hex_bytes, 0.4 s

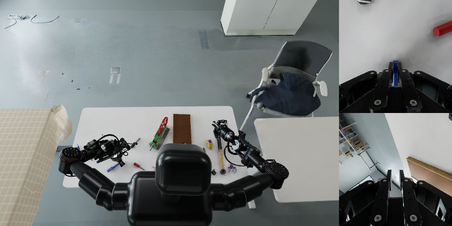R 317 1096 627, -32 51 80, -31 75 -59, 17. L -303 1249 418, 3 100 2, 63 0 -78, 10. Camera 1267, 1 84 54, 100 -2 0

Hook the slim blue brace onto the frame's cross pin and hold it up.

800800800800800800CFC81B80169F7F98077F3FFF
